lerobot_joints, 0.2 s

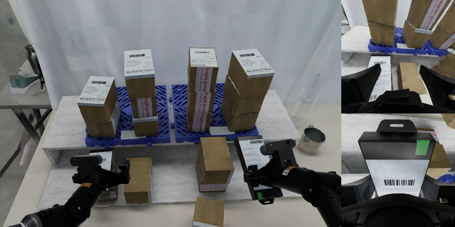R joints -14 49 -38 11 44 -10, 239 -261 223, 62 17 -77, -16 98 9, 76. L joints -42 67 -21 -68 -29 39, 289 172 190, 88 -19 -44, -12 -98 19, 98. Camera -131 0 828, 71 -1 -71, -2 -100 0
{"right_j1.pos": -13.5, "right_j2.pos": 49.3, "right_j3.pos": -37.9, "right_j4.pos": 11.4, "right_j5.pos": 44.3, "right_j6.pos": -10.2, "right_grip.pos": 76, "left_j1.pos": -42.1, "left_j2.pos": 66.7, "left_j3.pos": -21.0, "left_j4.pos": -67.7, "left_j5.pos": -28.7, "left_j6.pos": 39.3, "left_grip.pos": 99}

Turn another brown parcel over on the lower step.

{"right_j1.pos": -21.6, "right_j2.pos": 49.2, "right_j3.pos": -35.1, "right_j4.pos": 15.2, "right_j5.pos": 40.7, "right_j6.pos": -18.9, "right_grip.pos": 60, "left_j1.pos": -47.7, "left_j2.pos": 70.6, "left_j3.pos": -23.4, "left_j4.pos": -73.0, "left_j5.pos": -33.5, "left_j6.pos": 41.4, "left_grip.pos": 100}
